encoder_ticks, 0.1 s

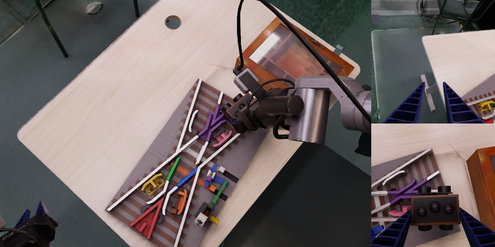R joints -65 -85 94 -101 -58 22 -44, 421 -366 88, 50 11 -86, 21 -98 -1, 80. L joints -74 74 -100 -133 2 59 -35, 420 171 176, 75 -18 -63, -1 -97 26, 33. Camera 169 -56 1024, 29 -16 -94, -48 -88 0
1307,1083,3113,898,1389,2304,1545,80,1204,2895,912,531,2074,2715,1652,33

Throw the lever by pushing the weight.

1307,1083,3113,898,1389,2304,1545,39,1227,2874,873,583,1989,2713,1699,34
